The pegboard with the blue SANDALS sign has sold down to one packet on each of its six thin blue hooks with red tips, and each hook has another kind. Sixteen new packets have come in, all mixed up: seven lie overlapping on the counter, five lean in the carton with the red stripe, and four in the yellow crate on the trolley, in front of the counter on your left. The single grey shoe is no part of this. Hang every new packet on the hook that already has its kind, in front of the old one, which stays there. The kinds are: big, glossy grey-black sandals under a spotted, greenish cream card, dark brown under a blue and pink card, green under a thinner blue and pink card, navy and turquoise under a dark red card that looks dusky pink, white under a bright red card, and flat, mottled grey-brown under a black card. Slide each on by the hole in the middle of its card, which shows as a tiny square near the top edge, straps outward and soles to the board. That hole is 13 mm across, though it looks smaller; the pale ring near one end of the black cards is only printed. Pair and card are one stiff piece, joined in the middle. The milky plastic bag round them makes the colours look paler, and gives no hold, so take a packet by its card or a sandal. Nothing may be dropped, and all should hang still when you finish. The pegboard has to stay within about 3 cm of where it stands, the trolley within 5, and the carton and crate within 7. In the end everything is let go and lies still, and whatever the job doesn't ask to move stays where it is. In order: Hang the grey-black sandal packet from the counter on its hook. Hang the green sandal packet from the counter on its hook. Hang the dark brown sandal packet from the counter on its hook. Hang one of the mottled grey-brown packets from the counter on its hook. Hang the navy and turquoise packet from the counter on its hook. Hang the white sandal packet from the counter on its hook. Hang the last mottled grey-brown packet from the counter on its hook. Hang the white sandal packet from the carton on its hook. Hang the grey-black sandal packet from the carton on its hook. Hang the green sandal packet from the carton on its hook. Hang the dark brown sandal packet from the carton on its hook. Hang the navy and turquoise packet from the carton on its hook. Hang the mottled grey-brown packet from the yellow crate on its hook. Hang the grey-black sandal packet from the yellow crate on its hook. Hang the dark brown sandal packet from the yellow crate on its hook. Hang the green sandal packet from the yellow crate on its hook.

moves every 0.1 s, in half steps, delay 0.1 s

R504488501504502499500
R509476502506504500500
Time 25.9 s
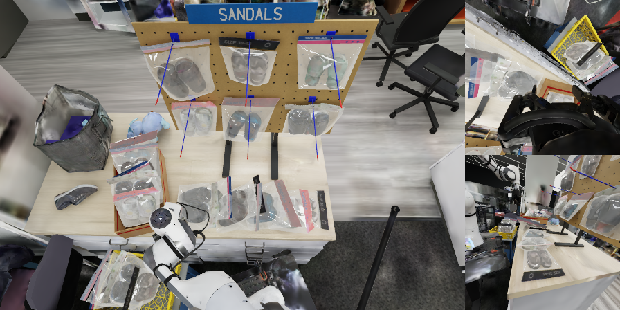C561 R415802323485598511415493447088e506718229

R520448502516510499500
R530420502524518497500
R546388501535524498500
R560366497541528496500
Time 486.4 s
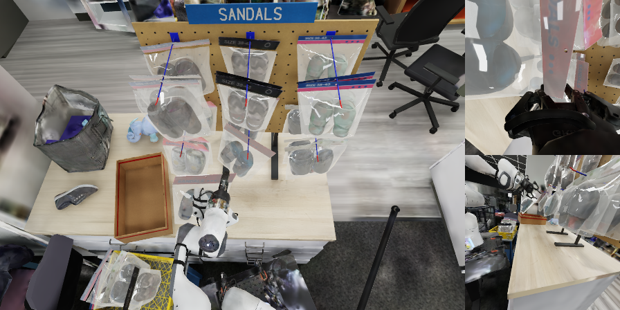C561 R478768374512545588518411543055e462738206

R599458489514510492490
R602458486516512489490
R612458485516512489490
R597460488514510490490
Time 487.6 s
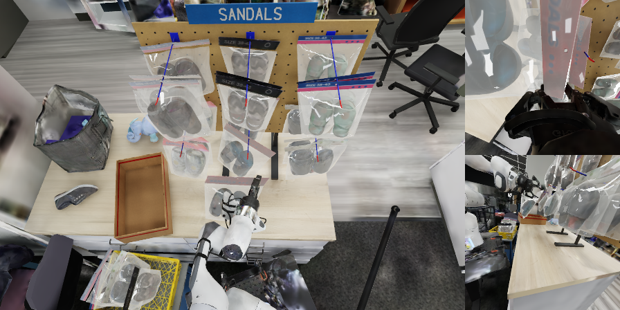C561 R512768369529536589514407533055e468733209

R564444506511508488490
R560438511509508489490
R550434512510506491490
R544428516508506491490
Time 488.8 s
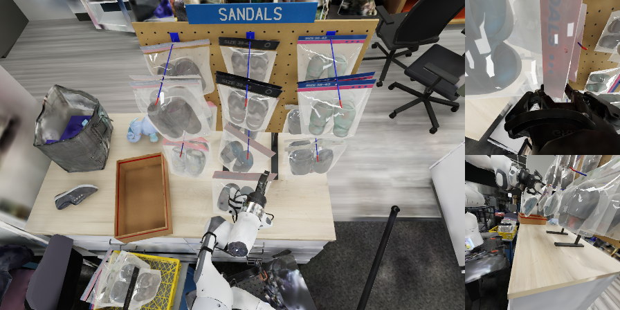C561 R520761371533531589511405529055e469730213

R510486499
hold
R498504499
R496504499
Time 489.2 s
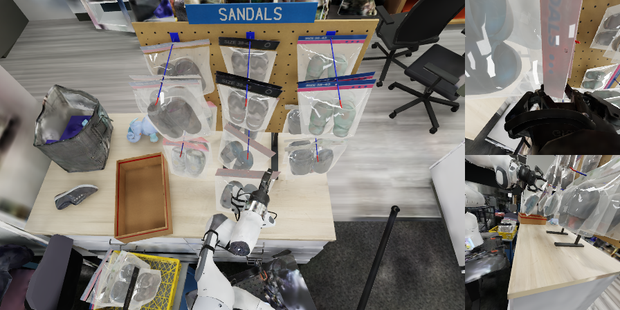C561 R522757371535529589510404527055e469730213

R494506500
R496504499
R498504499
hold
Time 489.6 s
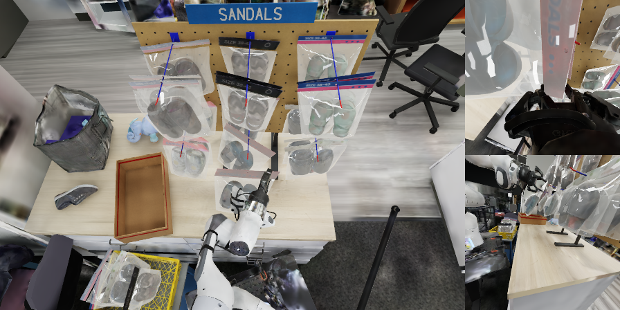C561 R522758371535529589510404527055e469730213

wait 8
R499494502
R498490507
R498478515
R497466524
R498456534
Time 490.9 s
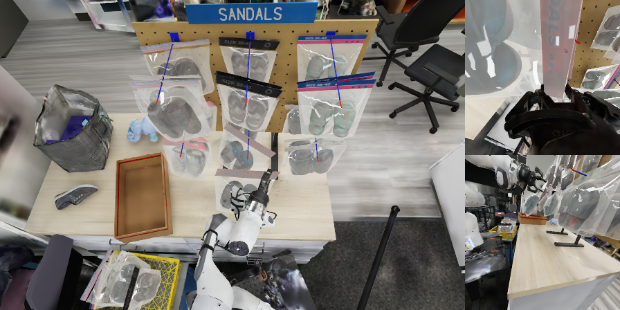C561 R522757371535529589509404527055e468730214

R496454541
R495464539
R496474537
R498482534
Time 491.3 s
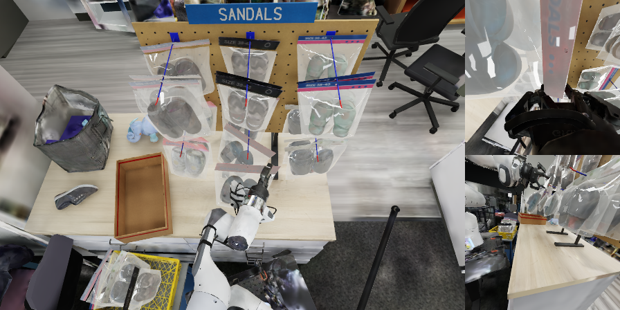C561 R522752375536528589509404526055e466730217

R496488528497498505490
R497492526497498503490
R497494524
R496494520
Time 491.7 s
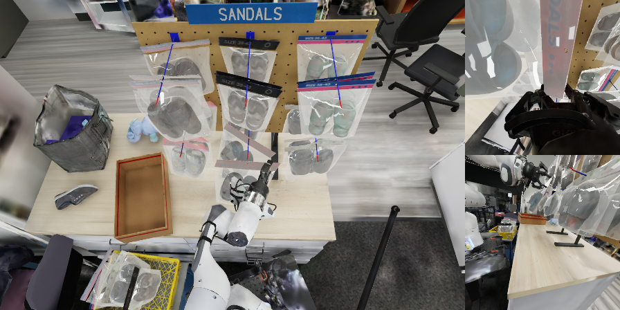C561 R522750377536528589509404526055e465729219

R496496516
R496496514
R495496512
R495496512
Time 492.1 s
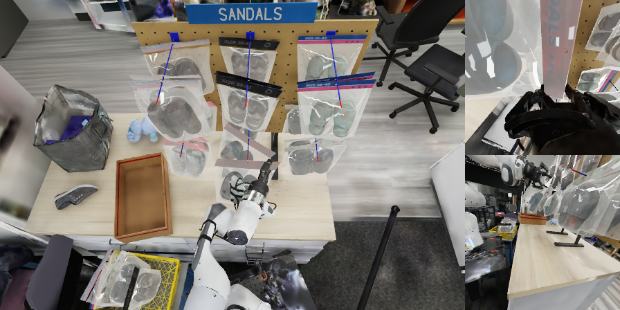C561 R522750378536528589509404526055e465729220

R497496511
R498496509
R501498504
hold
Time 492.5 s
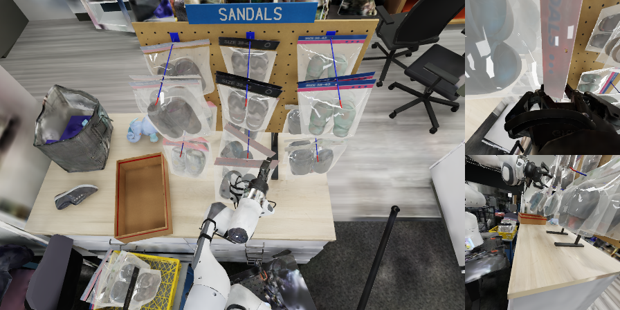C561 R522750380535529589510404527055e465728221

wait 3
R500500500
hold
R501500504
R502498506
R503498510
R502498512
R502498514
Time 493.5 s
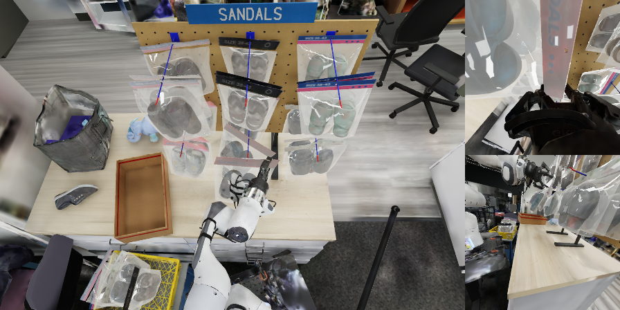C561 R522750380535529589510404528055e466728222

R502498514
R500498515
R500498515
R500498515
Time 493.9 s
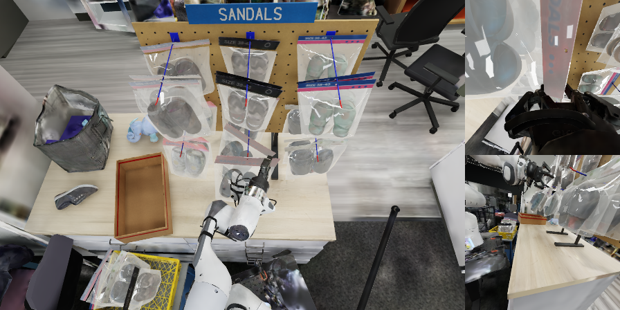C561 R522750382535530589510405528055e466727223

R498500515
R498500515
R498502515
R498500515
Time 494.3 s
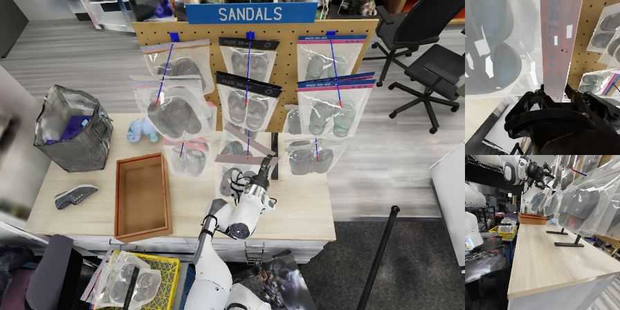C561 R522750383534530589511405528055e467727224

R500500513
R499498511
R498498509
R500498506
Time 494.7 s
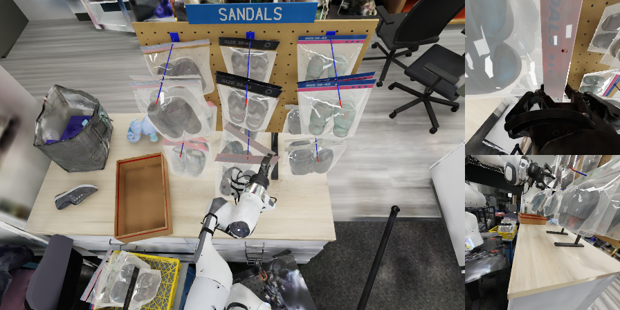C561 R522750384534531589511405529055e467726226

R499496504
R499496504
R499498502
hold
